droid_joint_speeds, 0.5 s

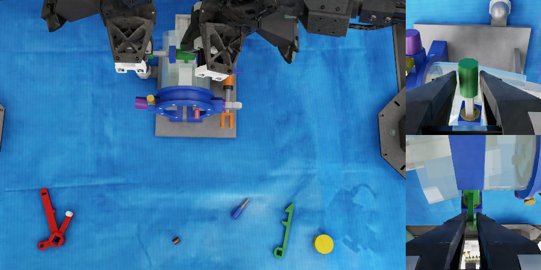R joints -16 9 6 9 46 160, 114 9 194, 2 49 -87, -100 2 -1, 4. L joints 21 10 6 -8 74 -156, 116 89 164, -13 -4 -99, 99 -2 -12, 15. Camera -168 -2 809, 21 -2 -98, 1 -100 2

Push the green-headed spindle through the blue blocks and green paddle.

[0.00, 0.00, 0.00, 0.00, 0.00, 0.00, 1.00, -0.01, 0.03, -0.04, 0.00, 0.01, -0.01, 1.00]
